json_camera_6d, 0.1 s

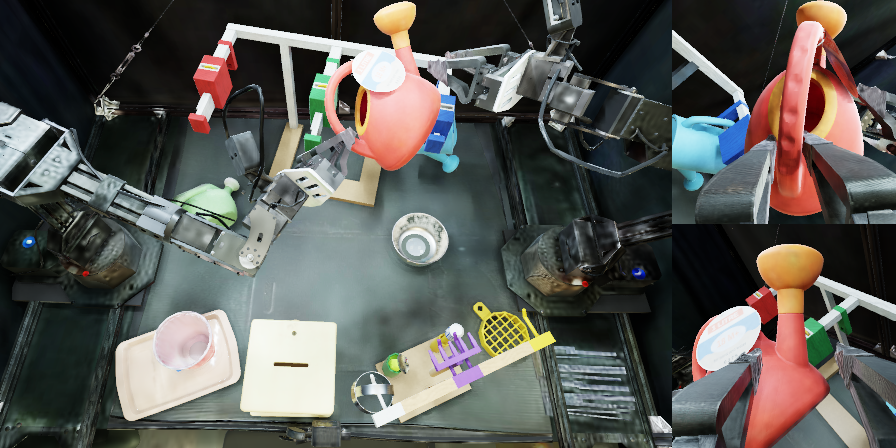R 147 -220 558, -79 -45 42, 61 -44 66, 48. L 13 -124 585, 54 -79 29, 43 -3 -90, 15. Camera 840, 2 -45 -89
{"right": {"position": [0.147, -0.220, 0.558], "rotation": [0.115, -0.777, -0.619, 0.607, -0.438, 0.663], "gripper": 0.048}, "left": {"position": [0.013, -0.124, 0.585], "rotation": [-0.724, -0.608, -0.326, 0.433, -0.032, -0.901], "gripper": 0.015}}

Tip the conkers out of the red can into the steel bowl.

{"right": {"position": [0.147, -0.220, 0.558], "rotation": [0.113, -0.777, -0.619, 0.607, -0.439, 0.663], "gripper": 0.049}, "left": {"position": [0.013, -0.124, 0.585], "rotation": [-0.722, -0.607, -0.331, 0.437, -0.029, -0.899], "gripper": 0.000}}
